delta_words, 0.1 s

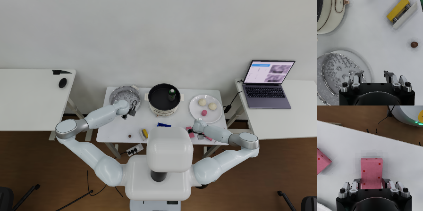R 303 1434 564, -6 97 25, -98 -1 -22, 49. L -240 1263 646, -6 95 30, -31 27 -91, 48. Camera 1465, 1 86 50, 100 -1 0

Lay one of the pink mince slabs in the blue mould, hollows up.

R left 7 up 39 near 7 tipnear 3 cw 3 tipleft 3 close 2 L right 0 open 1
